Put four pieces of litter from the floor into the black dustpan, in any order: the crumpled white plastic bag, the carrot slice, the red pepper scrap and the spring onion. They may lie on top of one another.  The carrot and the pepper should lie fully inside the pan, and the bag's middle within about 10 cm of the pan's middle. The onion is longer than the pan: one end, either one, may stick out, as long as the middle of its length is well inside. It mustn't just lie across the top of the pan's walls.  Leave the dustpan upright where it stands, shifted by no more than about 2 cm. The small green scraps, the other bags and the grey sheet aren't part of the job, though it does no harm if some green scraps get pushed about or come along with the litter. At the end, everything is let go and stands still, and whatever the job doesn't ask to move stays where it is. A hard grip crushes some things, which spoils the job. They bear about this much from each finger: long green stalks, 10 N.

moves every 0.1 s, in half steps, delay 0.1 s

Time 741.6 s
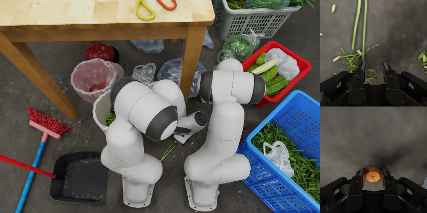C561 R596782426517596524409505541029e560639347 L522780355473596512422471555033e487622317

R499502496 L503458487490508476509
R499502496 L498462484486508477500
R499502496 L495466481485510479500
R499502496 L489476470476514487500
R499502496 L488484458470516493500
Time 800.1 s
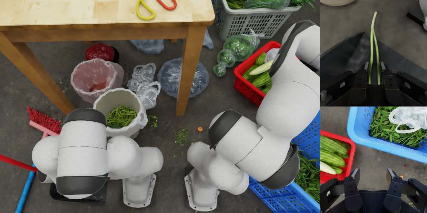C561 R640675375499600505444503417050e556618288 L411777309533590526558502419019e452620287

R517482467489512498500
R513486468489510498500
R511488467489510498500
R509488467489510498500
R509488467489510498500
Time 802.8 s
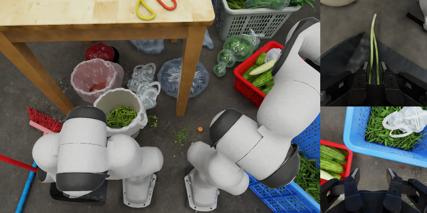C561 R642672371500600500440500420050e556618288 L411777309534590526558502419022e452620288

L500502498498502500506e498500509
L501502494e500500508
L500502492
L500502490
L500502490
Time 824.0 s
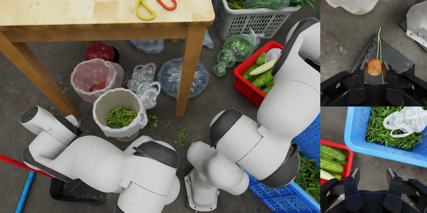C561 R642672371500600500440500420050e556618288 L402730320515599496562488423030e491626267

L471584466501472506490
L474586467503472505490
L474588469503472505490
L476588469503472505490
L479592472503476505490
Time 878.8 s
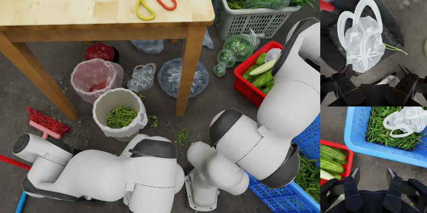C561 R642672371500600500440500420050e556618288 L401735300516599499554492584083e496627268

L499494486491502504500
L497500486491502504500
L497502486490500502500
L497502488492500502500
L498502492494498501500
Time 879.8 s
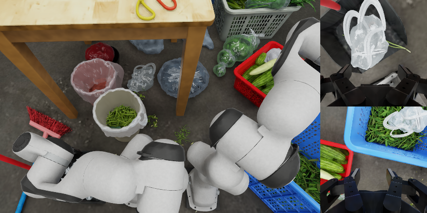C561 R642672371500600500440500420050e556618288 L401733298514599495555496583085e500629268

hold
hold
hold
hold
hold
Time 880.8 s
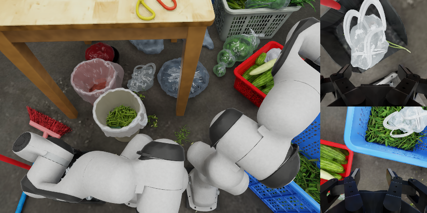C561 R642672371500600500440500420050e556618288 L401733298514599495554496584085e500629268

hold
hold
hold
hold
hold
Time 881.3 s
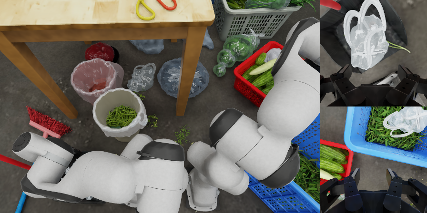C561 R642672371500600500440500420050e556618288 L401733298514599495554496584085e500629268

done
